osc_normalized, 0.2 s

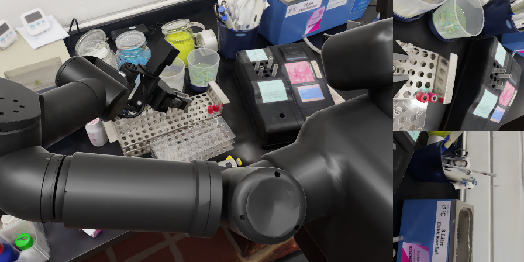R 461 -332 174, 93 24 -27, 25 -97 -1, 107. L 425 157 107, 16 -73 -66, -97 -23 1, 20. Camera -143 362 714, 58 -25 -77, -39 -92 0

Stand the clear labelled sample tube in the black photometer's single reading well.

[0.000, 0.000, 0.000, 0.000, 0.000, 0.000, -1.00, 0.140, 0.008, 0.015, 0.086, 0.006, -0.274, 0.60]
